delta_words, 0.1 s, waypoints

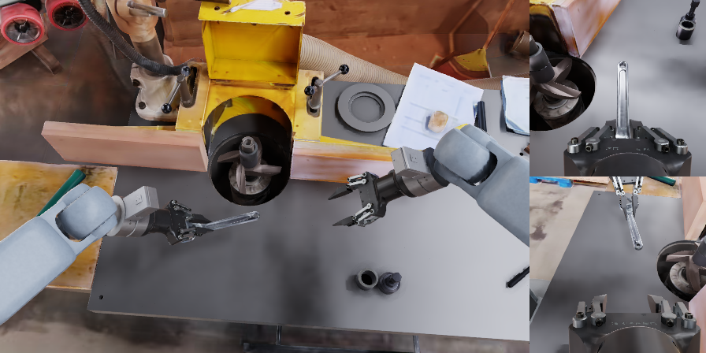R 147 887 321, -64 77 -6, -10 0 99, 56. L -127 963 312, 62 76 16, 25 0 -97, 19. Camera 1064, 0 91 41, 100 0 0

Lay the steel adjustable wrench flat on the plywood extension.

R right 28 up 6 away 7 cw 1 open 3 L left 92 down 6 away 8 ccw 13 close 19
